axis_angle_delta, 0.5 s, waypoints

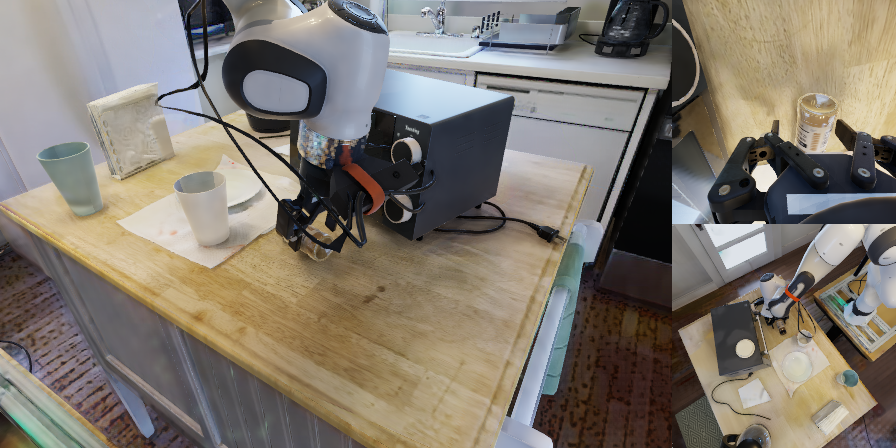R 455 -220 26, 5 29 -95, -97 26 3, 75. Camera 14 -558 405, 70 46 -54, 53 -85 -4

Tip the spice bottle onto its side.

position: -0.6 1.8 1.1; rotation: -0.98 0.21 0.02 33.8; gripper: 7.6
